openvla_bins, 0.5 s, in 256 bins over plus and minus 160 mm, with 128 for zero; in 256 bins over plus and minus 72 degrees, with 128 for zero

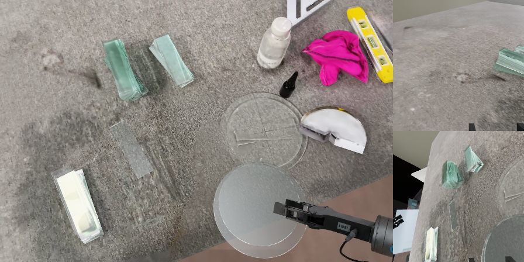R 163 136 586, -80 -15 58, 58 6 81, 46. L -423 28 596, 30 -49 82, 92 37 -11, 62. Camera 705, 1 -36 -93

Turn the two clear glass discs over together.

144 184 138 119 115 184 167 128 128 128 128 128 128 255
